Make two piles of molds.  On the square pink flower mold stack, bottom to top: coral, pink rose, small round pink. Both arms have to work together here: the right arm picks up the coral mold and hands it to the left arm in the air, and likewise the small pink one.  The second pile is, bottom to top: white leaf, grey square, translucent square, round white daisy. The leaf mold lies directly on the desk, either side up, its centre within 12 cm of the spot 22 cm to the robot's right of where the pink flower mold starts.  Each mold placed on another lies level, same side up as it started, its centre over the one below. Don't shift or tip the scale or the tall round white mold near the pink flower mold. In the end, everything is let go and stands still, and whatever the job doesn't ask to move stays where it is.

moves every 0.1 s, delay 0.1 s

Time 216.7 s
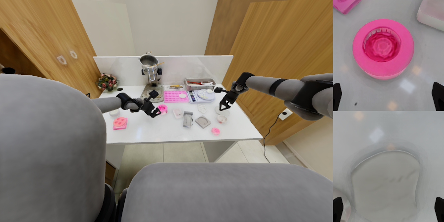C545 R602622381489599508566501575089e594535297 L485619372554571544564499423088e423541284

L509500508
L507500507
L506501506
L506501507
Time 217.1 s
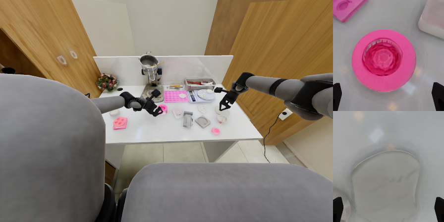C545 R602622381489599508566501575089e594535297 L488620375555571544563500423088e425543286

L506501506
L503500504
L501501502
L499501502
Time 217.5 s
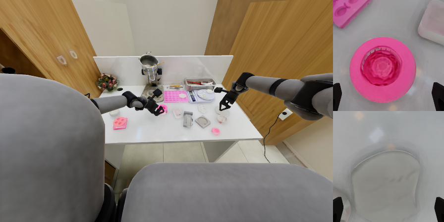C545 R602622381489599508566501575089e594535297 L490620376555571544563500423088e427544288

hold
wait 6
R497507500 L504504504
R495513500 L506509507
R495512499 L507509505
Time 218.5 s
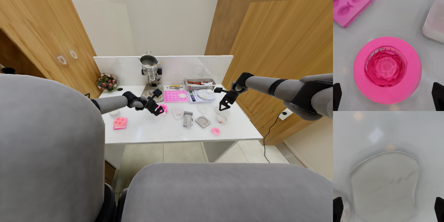C545 R601623381490599509566500575089e594536297 L490621378554571545564500423088e427545288

R497511499 L507507503
R500508501 L506506504
R500509500 L506505504
R499507499 L505503501
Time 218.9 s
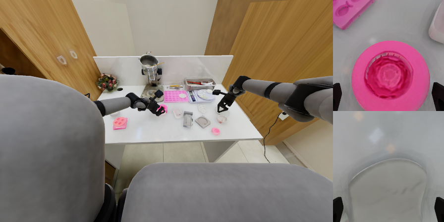C545 R600628381489599509566501575089e593538298 L492625380554571545564501423088e430548290

R499506500 L505503501
R500505501 L503504502
R500507501 L506505502
R500508500 L506505502
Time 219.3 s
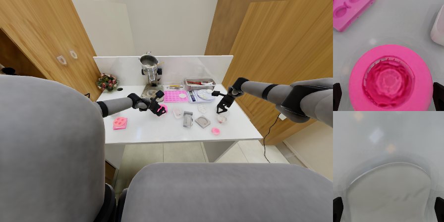C545 R600630381489599509566501575089e592540299 L493626381554571546564501423088e431549291

R500505500 L505503501
L503501499
L501500499
hold
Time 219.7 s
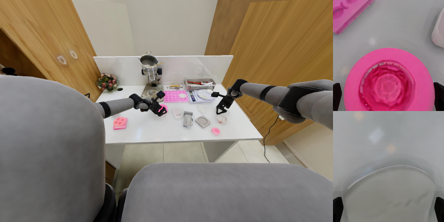C545 R600632381489599508566501575089e591541299 L494627381554571546564501423088e432550292

hold
L501499499
L501499499
hold
R500500500500499500460 L501499500500500500460
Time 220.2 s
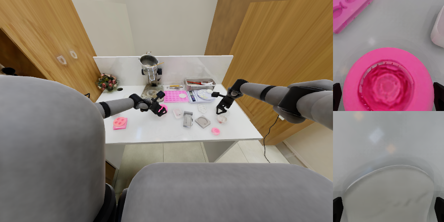C545 R600632381489599508566501575089e591541299 L494627381554571545564500423088e432550292

R500500500500499500460 L500500500500500500460
R500500499500500500460 L500500500500500500460
R500500499499500500460 L500499500500500500460
R500500499499500500460 L500499500500500500460
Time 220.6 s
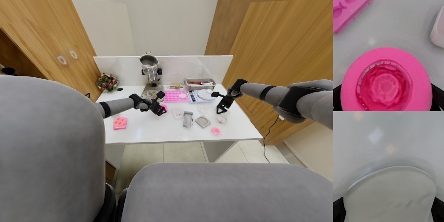C545 R600632381490599509565500576081e592541299 L494627381554571545564500423075e432550292

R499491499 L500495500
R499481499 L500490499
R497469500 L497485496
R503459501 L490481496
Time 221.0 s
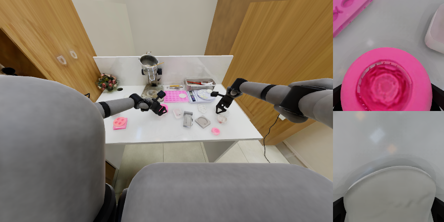C545 R598627381489599508565501576077e593538298 L496625380556570544563499422075e431549291

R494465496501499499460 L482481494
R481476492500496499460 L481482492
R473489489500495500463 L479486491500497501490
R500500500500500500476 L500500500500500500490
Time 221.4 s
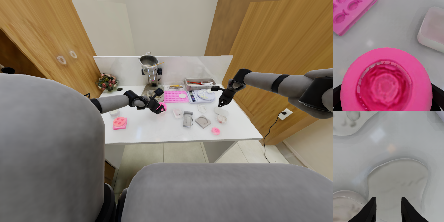C545 R590618378488599507561502579004e596532296 L491618376555570545564499423075e427545288

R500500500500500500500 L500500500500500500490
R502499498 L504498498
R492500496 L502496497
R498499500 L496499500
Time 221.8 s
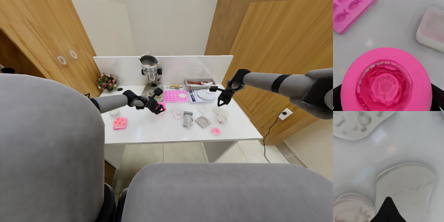C545 R592618378488599507561501579000e596531295 L492618376556570544563499422075e427544288

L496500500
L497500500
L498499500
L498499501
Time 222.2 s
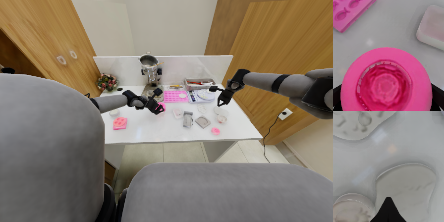C545 R591618378488599507561502579000e596531295 L491619376556570544564499423075e427544288

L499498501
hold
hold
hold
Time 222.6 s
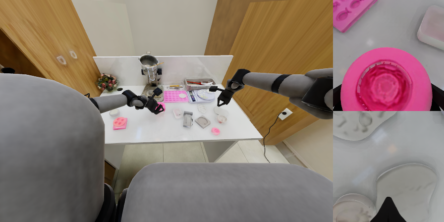C545 R591618378488599507561501579000e596531295 L491618376555570545564499423075e426543287

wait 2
R503502500500501500518 L487497497501497501490
R506504501500502499518 L475493494501493502490
R508505501499503499533 L465494490501490502490
R509506500499504499520 L465494489501490501490
R508507500499504499529 L467496487501490500490
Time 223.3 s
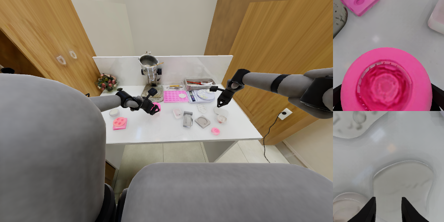C545 R593618379490599508563501577034e595532296 L480616373549571551572500430075e422539282

R509509499499503499520 L467497487500490500490
R509509500499503499529 L467498486500490500490
R510508500499503499520 L467498485500490500490
R509507500499504499530 L468499484500490500490
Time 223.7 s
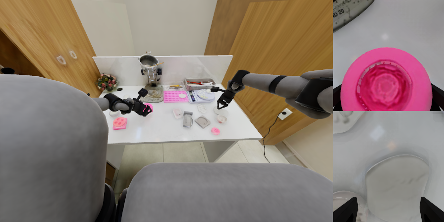C545 R596620379492599507567500575070e594533297 L467614368541571557581501441075e417533274

R508508500499504499520 L467500485500490500490
R505507499499502500511 L467499485500490500490
R503505498 L467499485500490500490
R502504499 L467499485500490500490
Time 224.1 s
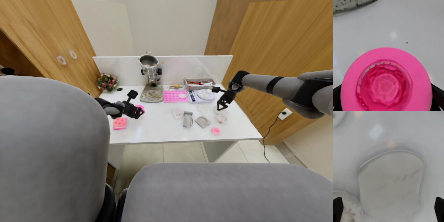C545 R598621379493599507569500573089e593534298 L454613362533571562588501452075e414528267

R502503499 L467499484500490500490
R502503498 L467499484500490500490
R501503498 L467499484500490500490
R501503499 L468499485500490500490
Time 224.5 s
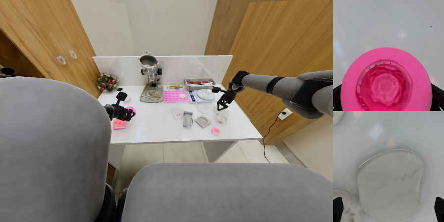C545 R598622379493599507569500572089e593534298 L441611357525571566593500465075e413523261

L469499484500490500490
L481500490500494500490
L483502491500494501490
L483504492500494500490
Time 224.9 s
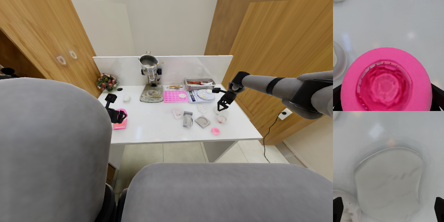C545 R599622379493600507569500572089e593534298 L432611353518571569597501474075e413519256

L482505490500494500490
L489510493500497500490
L495513497
L498514498
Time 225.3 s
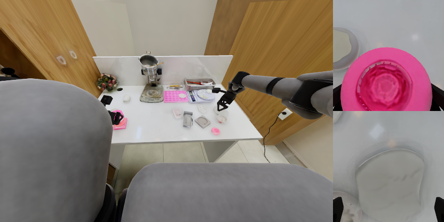C545 R598622379493599507569500572089e593534298 L426613350514571569598501480075e413519255

L502512500
L504509501
L503509500
L502510500
